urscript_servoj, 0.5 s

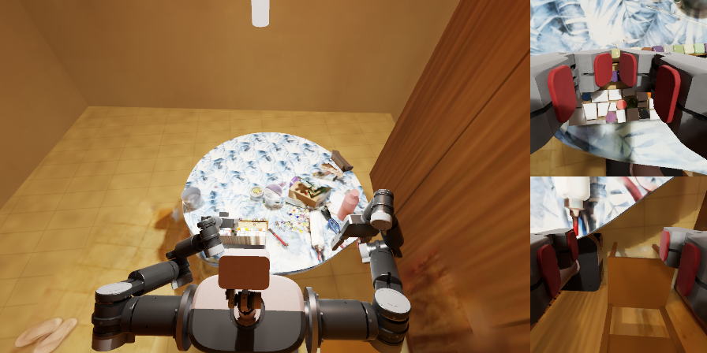R joints -34 73 -115 117 72 -146 -112, 340 -415 169, 1 3 -100, 1 -100 -3, 106. L joints -125 -112 157 -105 3 124 -64, 484 147 133, 50 -5 -86, -10 -99 0, 13. Camera -126 -46 1246, 63 1 -77, 2 -100 0
servoj([-0.5940, 1.2666, -2.0036, 2.0415, 1.2576, -2.5539, -1.9575]) # right
rq_move(0) # right
servoj([-2.1825, -1.9574, 2.7442, -1.8319, 0.0551, 2.1721, -1.1142]) # left
rq_move(223) # left

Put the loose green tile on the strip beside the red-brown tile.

servoj([-2.1800, -1.9559, 2.7457, -1.8319, 0.0564, 2.1694, -1.1142]) # left
rq_move(206) # left
